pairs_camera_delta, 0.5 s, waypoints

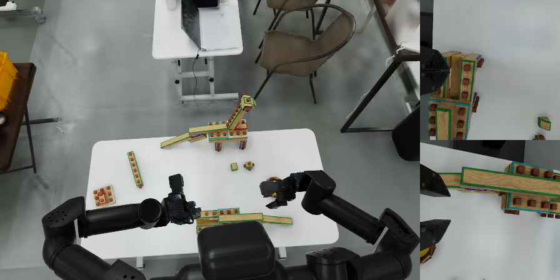R 248 258 1298, -31 45 84, -16 -89 43, 34. L -58 306 1235, 23 34 91, 95 -28 -13, 0. Camera 1464, -1 -45 -89

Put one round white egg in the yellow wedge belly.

R: position x=+56 y=-51 z=+138 rotation rx=+2.9 ry=+12.3 rz=-16.8 grip=-2 | L: position x=-186 y=-5 z=-4 rotation rx=+6.7 ry=+2.8 rz=-15.7
